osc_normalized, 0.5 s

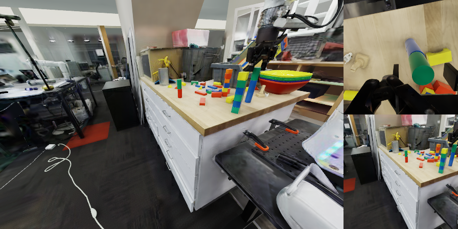R 338 -72 169, 1 0 -100, 17 98 1, 66. Camera -9 538 250, 82 -34 -47, -41 -91 -6

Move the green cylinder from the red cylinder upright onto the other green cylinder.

[0.350, 0.335, 0.423, 0.000, 0.000, 0.000, -0.52]
